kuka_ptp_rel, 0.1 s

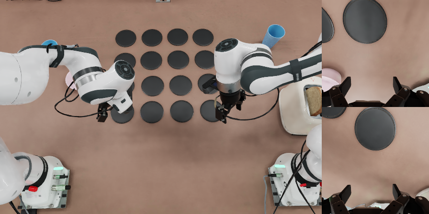R joints -44 52 89 -141 -41 103 41, 216 -270 120, -37 -25 -90, 64 -77 -5, 88. L joints -51 2 -1 -145 18 121 23, 259 297 112, -3 46 -89, -100 -5 1, 88. Camera -90 17 1032, 36 1 -93, -1 -100 -2

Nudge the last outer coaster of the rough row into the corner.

R: PTP_REL {A1 -0.78, A2 -0.14, A3 0.98, A4 -0.21, A5 0.42, A6 -0.33, A7 -0.18}
R: GRIP(88.4)
L: PTP_REL {A1 -0.05, A2 -0.93, A3 -0.04, A4 -0.22, A5 -0.07, A6 -0.58, A7 -0.02}
L: GRIP(88.8)
